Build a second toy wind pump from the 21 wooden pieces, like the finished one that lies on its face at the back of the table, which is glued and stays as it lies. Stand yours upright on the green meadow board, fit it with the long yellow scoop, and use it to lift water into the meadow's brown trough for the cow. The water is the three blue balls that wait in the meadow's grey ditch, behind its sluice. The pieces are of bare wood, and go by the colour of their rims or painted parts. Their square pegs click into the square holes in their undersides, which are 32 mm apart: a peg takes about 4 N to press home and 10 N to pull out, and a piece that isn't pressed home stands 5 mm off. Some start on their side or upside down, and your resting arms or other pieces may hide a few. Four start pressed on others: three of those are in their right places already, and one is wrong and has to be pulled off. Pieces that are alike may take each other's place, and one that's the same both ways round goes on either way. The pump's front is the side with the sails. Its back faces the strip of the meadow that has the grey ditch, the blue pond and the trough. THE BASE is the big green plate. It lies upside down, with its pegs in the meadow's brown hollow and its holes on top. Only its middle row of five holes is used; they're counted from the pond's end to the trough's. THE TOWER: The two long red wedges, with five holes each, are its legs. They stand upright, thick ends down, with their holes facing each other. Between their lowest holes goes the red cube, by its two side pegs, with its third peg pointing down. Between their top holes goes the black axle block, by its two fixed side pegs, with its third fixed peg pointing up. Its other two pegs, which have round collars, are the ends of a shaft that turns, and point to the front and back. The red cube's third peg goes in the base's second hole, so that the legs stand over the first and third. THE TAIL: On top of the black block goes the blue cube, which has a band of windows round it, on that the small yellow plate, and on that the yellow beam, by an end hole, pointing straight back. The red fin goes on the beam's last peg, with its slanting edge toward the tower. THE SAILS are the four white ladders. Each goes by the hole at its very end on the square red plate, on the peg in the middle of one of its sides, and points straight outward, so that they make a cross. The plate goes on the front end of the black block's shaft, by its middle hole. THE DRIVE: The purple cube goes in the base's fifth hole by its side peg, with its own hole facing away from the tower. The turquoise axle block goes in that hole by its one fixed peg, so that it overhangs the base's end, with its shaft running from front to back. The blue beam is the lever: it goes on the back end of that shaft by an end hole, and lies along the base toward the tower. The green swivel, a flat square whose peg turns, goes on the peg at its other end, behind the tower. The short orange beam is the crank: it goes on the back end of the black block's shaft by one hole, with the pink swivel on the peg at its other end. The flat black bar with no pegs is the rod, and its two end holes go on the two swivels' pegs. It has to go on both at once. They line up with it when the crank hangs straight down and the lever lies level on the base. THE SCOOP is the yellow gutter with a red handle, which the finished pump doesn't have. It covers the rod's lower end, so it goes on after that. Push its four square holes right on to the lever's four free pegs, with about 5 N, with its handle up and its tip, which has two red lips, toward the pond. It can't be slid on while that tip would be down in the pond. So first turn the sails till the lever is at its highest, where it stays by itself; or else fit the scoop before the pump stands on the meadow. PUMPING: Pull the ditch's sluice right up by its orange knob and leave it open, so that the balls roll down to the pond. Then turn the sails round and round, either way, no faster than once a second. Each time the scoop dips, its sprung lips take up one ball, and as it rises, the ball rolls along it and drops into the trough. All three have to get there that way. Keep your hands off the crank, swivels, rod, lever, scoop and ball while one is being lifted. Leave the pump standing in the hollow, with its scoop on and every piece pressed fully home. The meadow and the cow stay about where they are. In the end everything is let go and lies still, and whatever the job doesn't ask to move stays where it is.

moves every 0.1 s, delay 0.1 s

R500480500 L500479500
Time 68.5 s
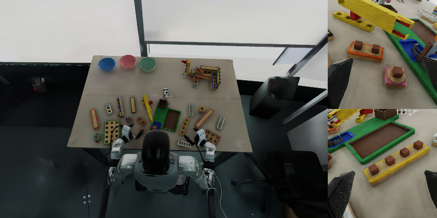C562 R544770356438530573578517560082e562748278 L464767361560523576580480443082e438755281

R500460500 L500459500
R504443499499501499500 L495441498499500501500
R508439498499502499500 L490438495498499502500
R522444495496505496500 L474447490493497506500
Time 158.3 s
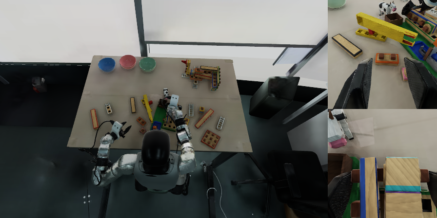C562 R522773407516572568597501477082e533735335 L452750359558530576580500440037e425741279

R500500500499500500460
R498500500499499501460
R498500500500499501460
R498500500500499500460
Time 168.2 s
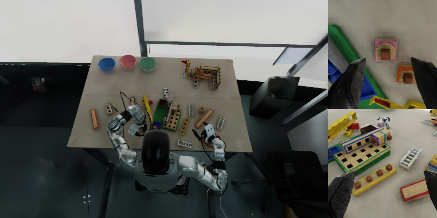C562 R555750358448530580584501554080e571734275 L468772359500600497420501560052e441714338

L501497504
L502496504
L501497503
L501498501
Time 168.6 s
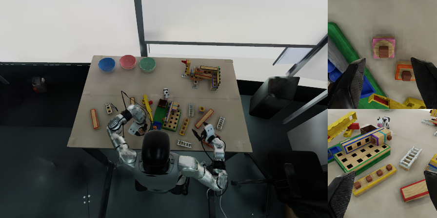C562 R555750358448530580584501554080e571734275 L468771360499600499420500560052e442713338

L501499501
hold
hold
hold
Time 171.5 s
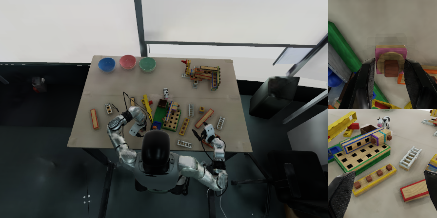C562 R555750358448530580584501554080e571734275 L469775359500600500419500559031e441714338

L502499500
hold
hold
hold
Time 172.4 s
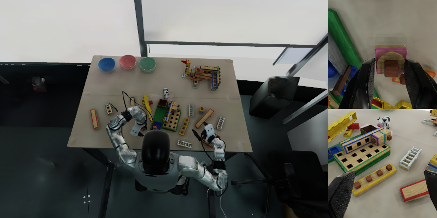C562 R555750358448530580584501554080e571734275 L469774360500600500409500541031e441712338

L498498505499476499490
L498498506500476500490
L498497506500475500490
L499497505500476500490
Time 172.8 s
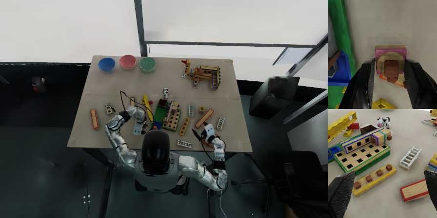C562 R555750358448530580584501554080e571734275 L469773363500600500401500513031e439711337

L499498505500476499490
L499498505500476499490
L499498505500476499490
L498498505499476499490
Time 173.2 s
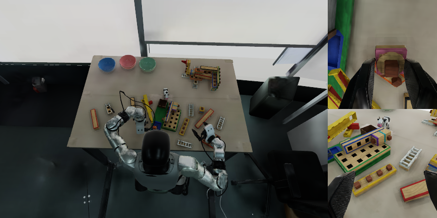C562 R555750358448530580584501554080e571734275 L468772365501600501401501485031e438711336

L498498505499476499490
L498498505499476500490
L498498505500476500490
L499498505500476499490
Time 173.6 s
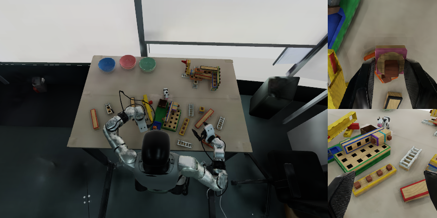C562 R555750358448530580584501554080e571734275 L468771366500600500409500458031e437711336

L499498506500476499490
L499498506500476499490
L498498506500476499490
L499497506500477499490
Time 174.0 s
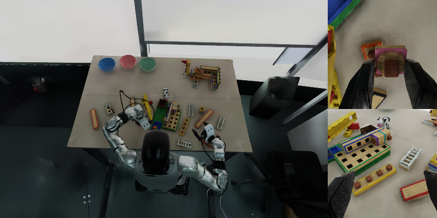C562 R555750358448530580584501554080e571734275 L467770368501600500425501434031e437711335

L499497506500477499490
L499497506500477500490
L499497507501476500490
L499497507501476500490
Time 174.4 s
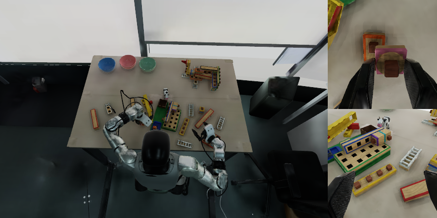C562 R555750358448530580584501554080e571734275 L466770370500600500446500416031e438711336

L499496508501476499490
L499495508501477499490
L498495508501477499490
L497495509501476500490
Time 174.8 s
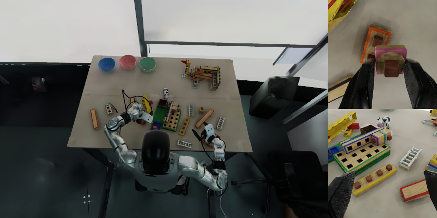C562 R555750358448530580584501554080e571734275 L466769372501600500470500404030e439711337

L497495509501476500490
L497496509502475500490
L496496509502475500490
L496496509502476500490
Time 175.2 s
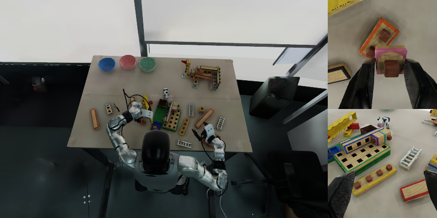C562 R555750358448530580584501554080e571734275 L466769374500600500498500400030e442712338

L496496509501476499490
L496496509501476499490
L496496509501475500490
L495497508502475500490
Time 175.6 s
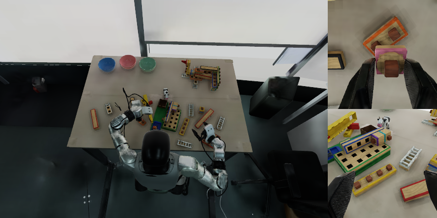C562 R555750358448530580584501554080e571734275 L465768376501600500526499403030e445713340

L494497508502475500490
L494497508501475500490
L495499507500476501490
L494499507501475501490
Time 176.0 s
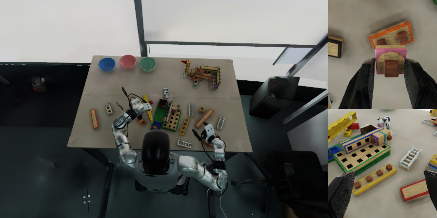C562 R555750358448530580584501554080e571734275 L465768378501600500552499415030e449714341

L493499507501475501490
L493503506501481500490
L493506504501488501490
L494507503501492501490
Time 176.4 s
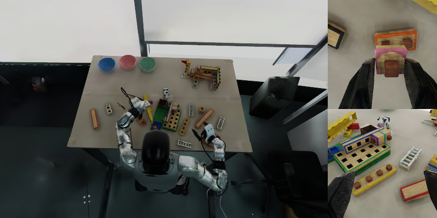C562 R555750358448530580584501554080e571734275 L464769380501600500570499428030e453715342

L496507503501494501490
L496508503501494501490
L496506502501495501490
L496503502501497501490
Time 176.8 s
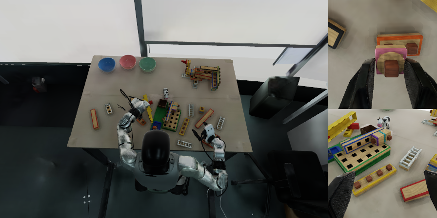C562 R555750358448530580584501554080e571734275 L464771380502600501574499433030e454717342

L497501501
L497500501
L497500501
L497500501
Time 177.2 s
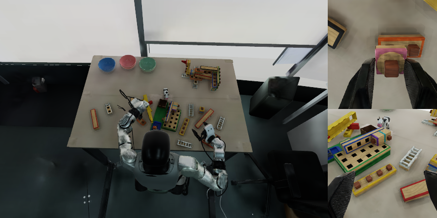C562 R555750358448530580584501554080e571734275 L463771380502600501575499434030e454717342

L497500501
L497500501
L498500501
L498500501
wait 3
